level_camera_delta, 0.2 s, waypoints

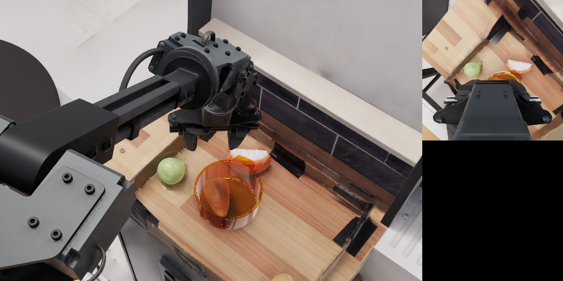R 1 513 358, -8 98 17, 99 6 8, 40. Camera 619, 0 82 57, 100 0 0

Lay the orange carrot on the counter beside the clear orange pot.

R510521476492485496501
